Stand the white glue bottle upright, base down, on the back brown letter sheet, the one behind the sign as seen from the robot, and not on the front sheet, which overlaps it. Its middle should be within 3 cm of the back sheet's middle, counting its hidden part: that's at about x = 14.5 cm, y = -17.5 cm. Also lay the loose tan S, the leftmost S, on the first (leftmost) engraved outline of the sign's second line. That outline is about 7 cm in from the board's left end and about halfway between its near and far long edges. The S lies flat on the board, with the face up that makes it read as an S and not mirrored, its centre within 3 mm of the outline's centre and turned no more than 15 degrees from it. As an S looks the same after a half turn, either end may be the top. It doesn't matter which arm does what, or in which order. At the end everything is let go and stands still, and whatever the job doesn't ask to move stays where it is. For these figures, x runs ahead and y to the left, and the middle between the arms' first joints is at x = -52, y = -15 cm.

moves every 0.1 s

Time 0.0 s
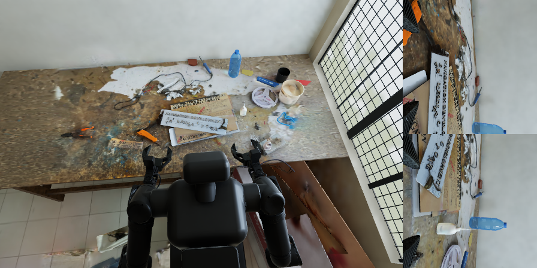C563 R550780388481527594598499520095e574756242 L436780382508524597600502491095e428758235

R503502509499501500500 L501501510495501501492
R506504517497502500500 L501502521490501501492
R508503526497503500500e519517531 L500493533489501502480e472534560
R509502531498504500500e523518537 L501493539488502503483e472537581
R505500521 L499488530494502504489
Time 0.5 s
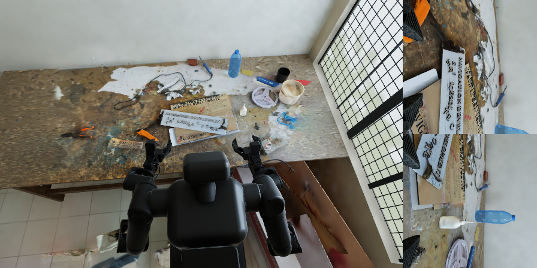C563 R553783397485532594599500515095e578762253 L437784393509546588599502488076e420769258

R504500521499501499500 L499489531494501502483
R507506526496503499500e510514535 L501500533487502502487
R506500522498503500500e513509528 L499492530493501502490e496508567
R505499523499502499494 L501491531494501501483e490497566
R507506526497503499494 L498505532486501502486
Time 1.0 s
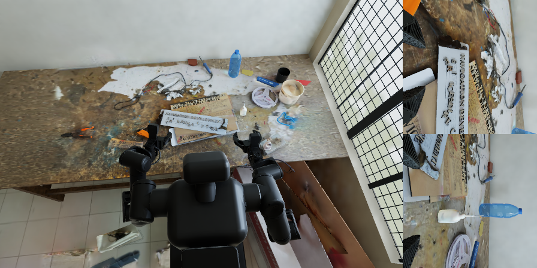C563 R557786407490538592599500510093e582768266 L439785405511562578599502485056e417774291

R504501521498502500495 L495498529492500502490
R504500522499502501495 L494503530488501503483e467470559
R506505527497503500500e505506533 L496507536485501503486e471462566
R504503521498502500500e508503526 L495504528490500503490
R504501522499502499500 L497506526490501502483
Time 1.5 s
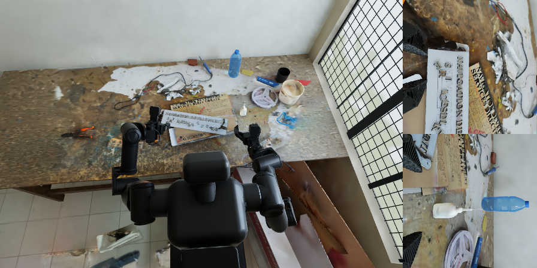C563 R559789418495542591600500506087e582771280 L438788418509577563598502483036e406761318

R506507526497503500500 L502513528485502502486e497463550
R503503521498502501500 L499506523490501502490e493467536
R503501520498502500500 L497506521491501503493
R502506520497502500500e502500525 L499513520489501502500
R502504521498502500500e503499524 L502511521490501501500e505465533
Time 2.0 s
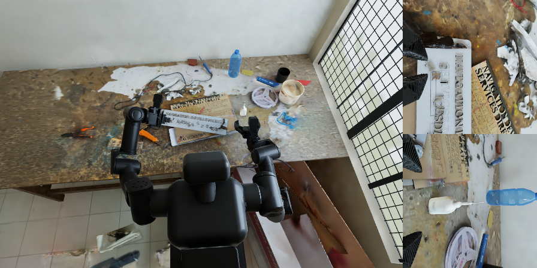C563 R561793428498547588600501502087e581773291 L438795429509589545598500480022e407746336

R502501513 L500504512494501501500e497473519
R501502510499501500500 L494505509495500503500
R501505510 L498509508494500502500
R500504510499501500500 L501508507495501501500
R499502508499501500500 L501505506496501501500e500479511
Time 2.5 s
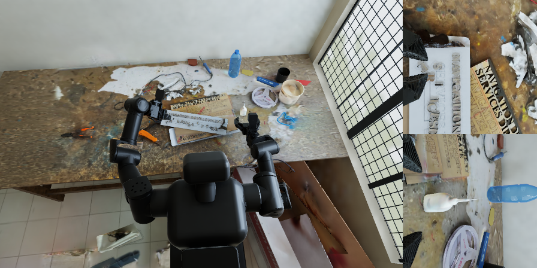C563 R562795433500549587600500500087e580772298 L438799433508593536598499478021e409736344

R499502507e505497510 L499505506497500501500e498478510
R500502507499501500500e507496509 L495505506497500502500
R502502506 L496506504496500502500
R501501507499501500500 L499505505497500501500
R500502505 L500503504498500500500
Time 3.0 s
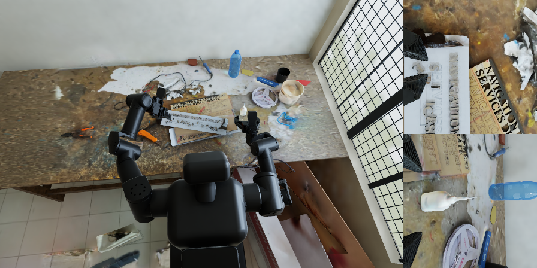C563 R563796436502550586600500498087e581772301 L438802436507595531598500478021e411729349

R499500503 L499501502e499489504
Le498491502
L494500501
L497500500
hold
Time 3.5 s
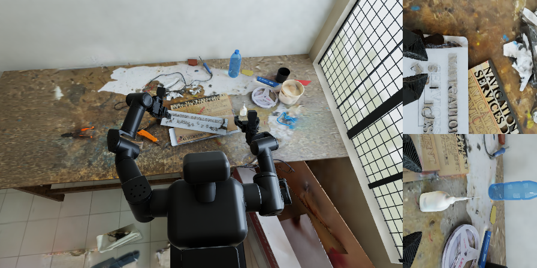C563 R563796437502550586600500498087e581772302 L438801436507595531598500479021e410726350

hold
hold
hold
hold
hold
hold
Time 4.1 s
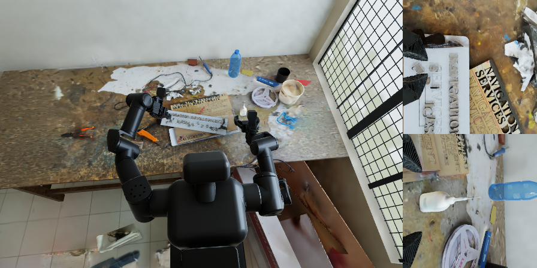C563 R563796437502550586600500498087e581771302 L438802436507595530598500479021e410726350

R500507512500500500483 L502505504500499500500
R501513522500500500483 L503509507500498500500
R501509518500500500487 L503508505
R500506516501500500492 L502507503500498500500
R500506516 L501507503
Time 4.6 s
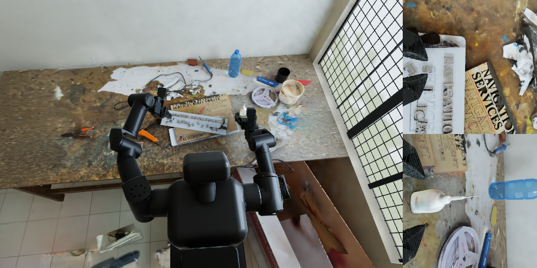C563 R563801445502550587600501498070e580771308 L438805438506595531598500481021e413726351

R500507514e503495512 L503508501e502495503
R501504512e505495511 L502507501499499500500e502494503
R503503510 L496505501
R502503508 L499503501
R501502507 L501503501
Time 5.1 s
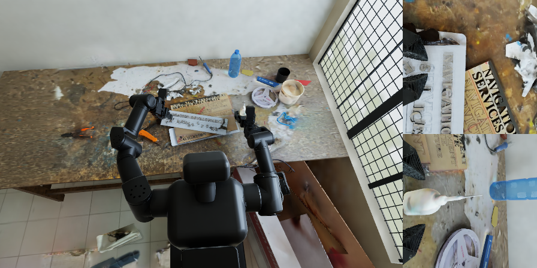C563 R563804450502550586600501498069e580769312 L438808439506595530598500483021e413725351

R501502507 L501504501
R500502507 L501504500
R500502507 L501503500
R500501504500499500462 L501503500500500500478
R500499502500499500462 L501502500500500500478
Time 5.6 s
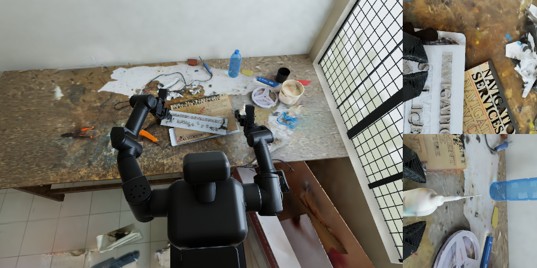C563 R563805452501550587600501498051e580769314 L438809439506595531598500483012e414726351

R501499501500500499471 L501502499500500500486
R502500500500500499489 L501501499500500500490
R502500500500500499490 L501501499500500500490
R502500500500500500490 L500501499500500500490
R501500500500500500490 L500500499e499496501
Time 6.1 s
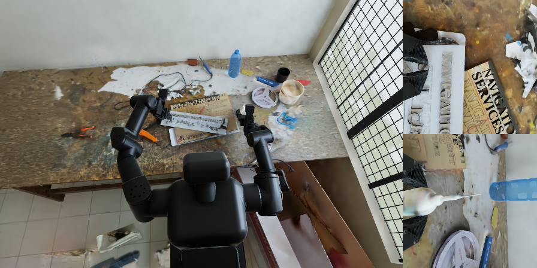C563 R563805452501550586600500498041e580769315 L439809439506595531599500483011e414726351

Le499495501
hold
hold
hold
hold
hold
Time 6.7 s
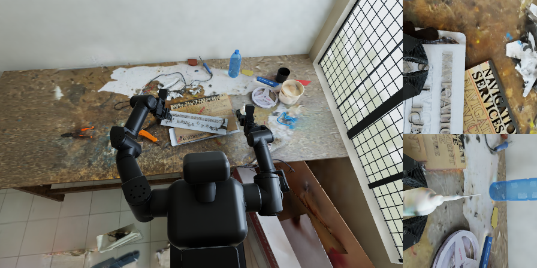C563 R563805452501550587600500498041e580769315 L439809439506595531598500483011e413725351

hold
hold
R496493500 L500499500
R492486501500499500490 L500498500500498500490
R479480503501498500490 L500498501
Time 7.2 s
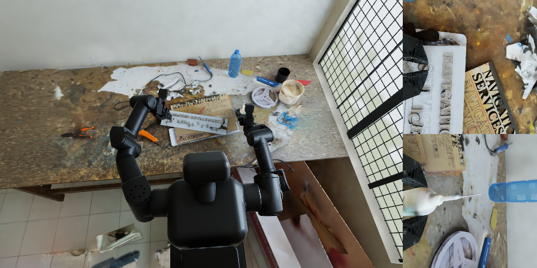C563 R561802452501551586600499499041e579769315 L438809439504595531599501484010e413725351

R469480504501498500490 L502498501
R471486503501497501490 L502498501
R470489504501497501490 L503497501500499499490
R466491504 L503497501
R460490504500497501490e492497513 L503497501500498499490
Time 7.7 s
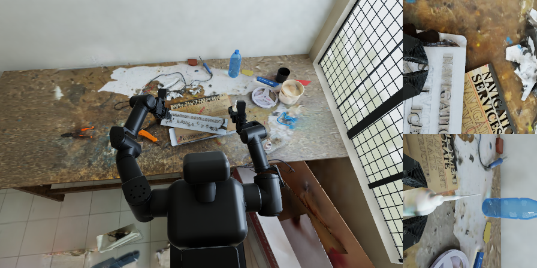C563 R546797453498551586600500502041e574769320 L438808439504595531599500486010e413725351

R460490504500496501490e494496513 L503497501
R465492505501497500490 L503498501
R463494504 L503498501
R461496504500497501490 L503498502500499500490
R460496504500496500490e491495514 L504498503
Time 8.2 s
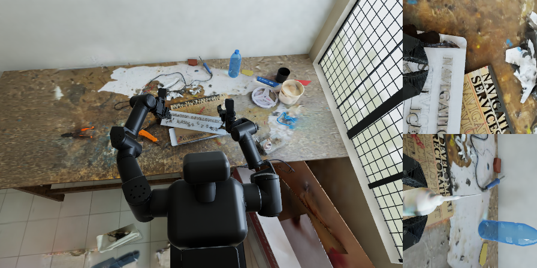C563 R529794455494551586600500507041e568767325 L438808439503595531599501487010e414725352

R462497504e493494514 L504497503500499499490e500493502
R462498504501497500490 L503498502e499493502
R461499504501497501490 L498499503500498501490
R462500503500497501490 L500500502
R463502503e490493514 L503500502
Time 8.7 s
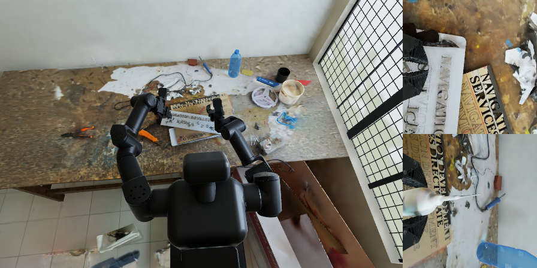C563 R511795457491551586599501511041e562765330 L438808440502595530599501489010e414723352

R466503504501498500490e493491514 L503500502
R472505504501497499490 L502500502501499499490
R478504503 L502500502
R484501501 L502500500
R488503500e503494508 L503499501
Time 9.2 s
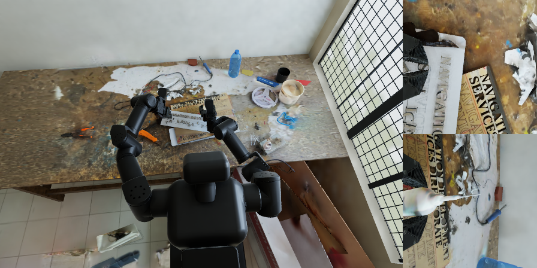C563 R500798457489550586599501513041e558763334 L438808440502595531600501490010e414724352

R491505501e506493509 L503499501
R494506502 L503500501500499499490
R494505501 L502500501
R493504500
R491504500e503494507 L501500500
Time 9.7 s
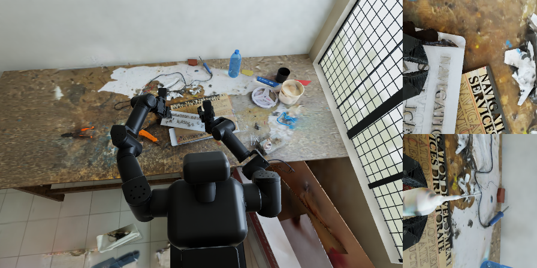C563 R498801458489550586599501513041e559761336 L439808440503595531600500491010e414724352

R491504500e504493508 L501501500
R497503502
R498501501
R498499500
R497498500
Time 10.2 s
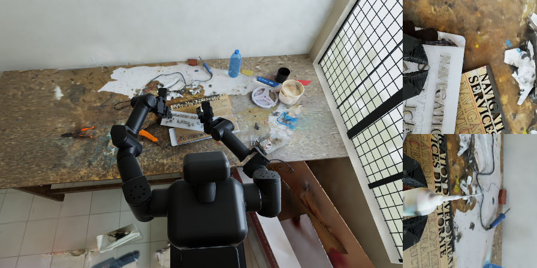C563 R497803458489550586599500513041e559760338 L439808440503595531600500491010e414724352

R497498500
R497498500
R498498500
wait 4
R499501500 L500501500
R500502500 L501501500
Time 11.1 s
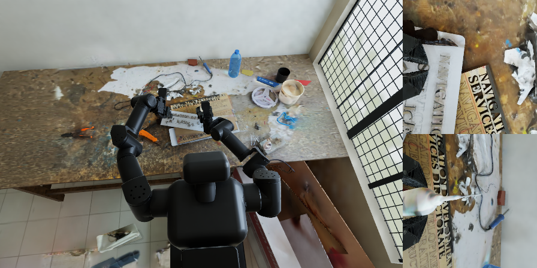C563 R496802458489550586599500513041e559760339 L439808440503595531600500491010e414724352

R500502500500499500514 L500502500
R501501500500499500507e507495506
R502501501500500499523e506495506 L499501500500500500514
R505501502500501498518 L500501500500501500511
R503501501500500500513 L500500500500500501508
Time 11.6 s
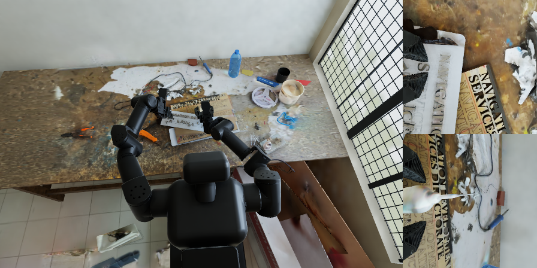C563 R496802458488550586599500514062e560759340 L439809440503595531600500491019e415724352

R500502499499500500505
R502502500
hold
hold
R501495493 L499494499
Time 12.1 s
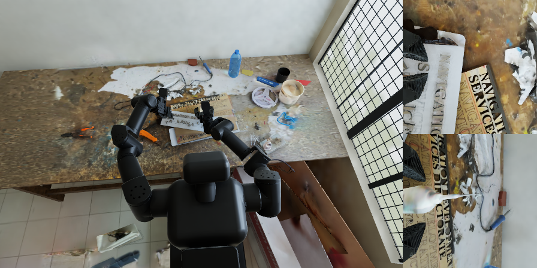C563 R496802458488550586599500513065e561759339 L439809440503595531600500491019e414724352

R502491486 L499488499
R503485477 L499479496
R505480471 L500472494
R505474471e523502491 L499471492
R505472473e521500494 L499473489
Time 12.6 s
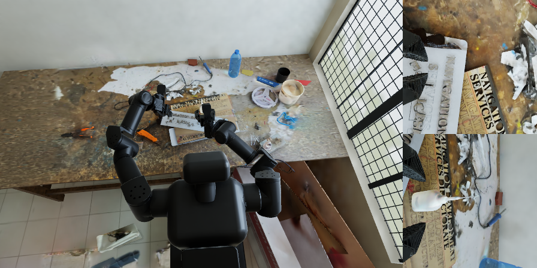C563 R497792445489551585599500513065e569761336 L439797437502595531600500492019e410723351

R504474479 L498478489
R503477484 L498483489
R502488492 L499491494
R502496498 L499498498e495496498
R502501499 Le497496499
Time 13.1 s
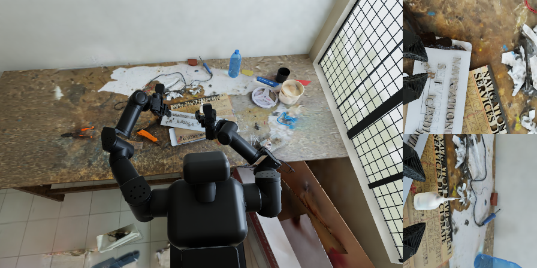C563 R498784440488550586599500513065e572760335 L439792433503595531600500491019e405722348

hold
hold
hold
hold
hold
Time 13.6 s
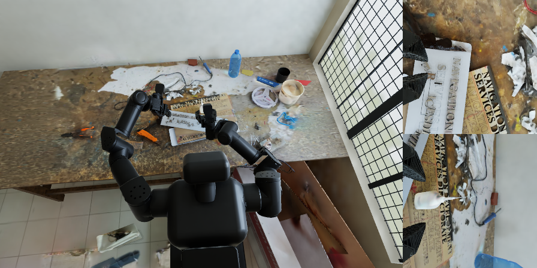C563 R499784440488550586599500513065e572760334 L438791433503595531600500491019e405722348

hold
hold
hold
hold
hold
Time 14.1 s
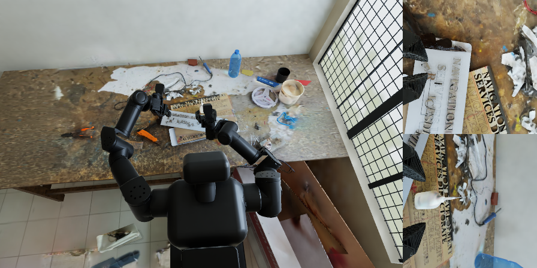C563 R499784440488550586599500513065e572760334 L438791433503595531600500491019e405722348

hold
hold
hold
hold
hold
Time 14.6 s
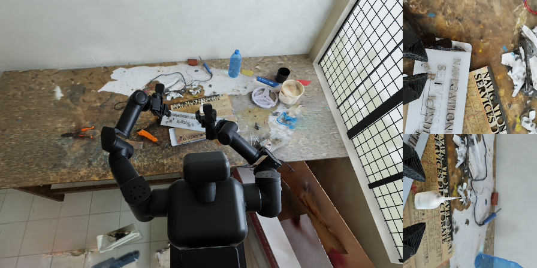C563 R499784440488550586599500513065e572760334 L438791433502595531600500491019e405722348

done
